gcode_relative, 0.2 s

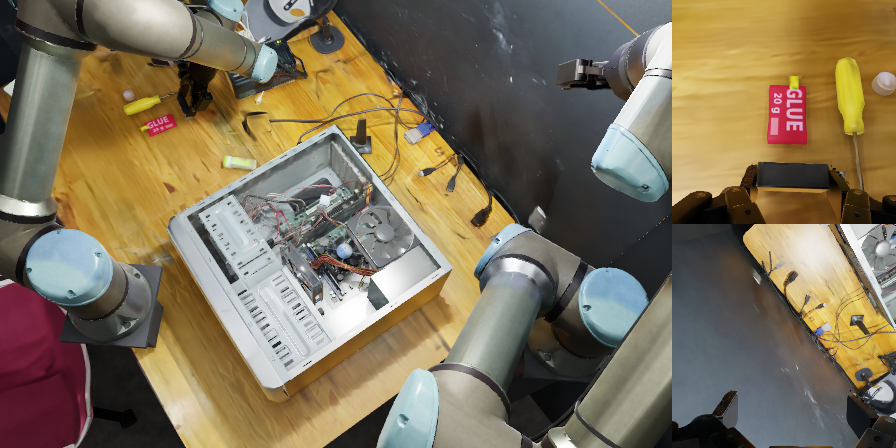R 256 -349 623, 49 0 -87, 0 100 0, 88. L 570 421 39, -26 43 -87, 86 52 0, 59. Camera -298 -14 1329, 40 2 -92, 7 -100 1

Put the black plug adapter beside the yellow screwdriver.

T2 G91 G1 X0.0 Y0.0 Z-4.0 A0.0 B0.0 C0.0 S48.8
